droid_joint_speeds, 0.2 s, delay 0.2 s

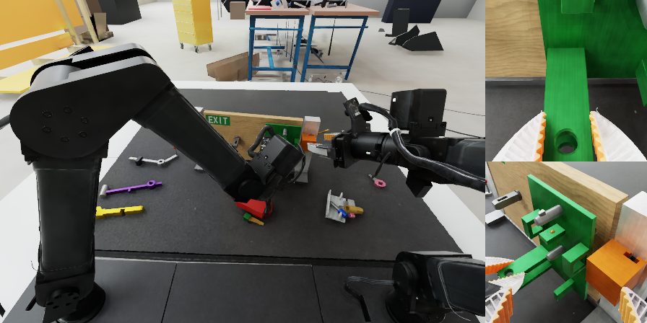R joints 7 57 26 1 -33 -18, 301 -180 193, 71 57 -41, 63 -78 0, 60. L joints -59 114 57 15 -43 -31, 326 -58 84, 85 -14 -50, -17 -99 0, 24. Camera -123 -2 487, 76 2 -65, 2 -100 0

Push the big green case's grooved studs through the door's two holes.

[0.00, 0.00, 0.00, 0.00, 0.00, 0.00, 0.33, 0.06, 0.07, 0.09, 0.02, 0.05, 0.06, 0.92]
